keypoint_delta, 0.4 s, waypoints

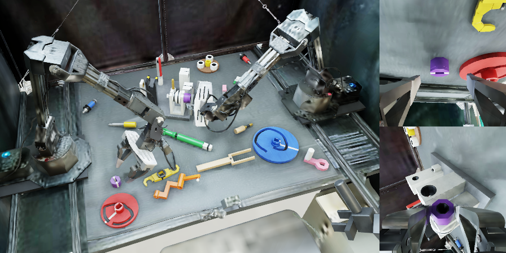R -3 773 834, -38 48 79, -10 83 -55, 34. L -210 816 546, -51 79 -33, 53 -2 -85, 60. Camera 864, 0 74 67, 100 0 0

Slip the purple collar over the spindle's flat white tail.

R500500500499506496501494504 L499508499497498498493497506
